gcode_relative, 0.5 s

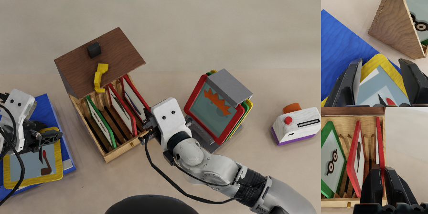R 363 43 116, 73 57 -37, 61 -79 0, 5. L 315 248 93, 51 -45 -74, -44 -87 23, 45. Camera -3 -3 859, 45 3 -89, 7 -100 1

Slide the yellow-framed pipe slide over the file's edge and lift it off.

T1 G91 G1 X0.5 Y-0.4 Z0.6 A-0.2 B0.1 C0.4 S19.9
T2 G91 G1 X-9.4 Y-6.5 Z0.0 A0.0 B0.0 C0.0 S44.7
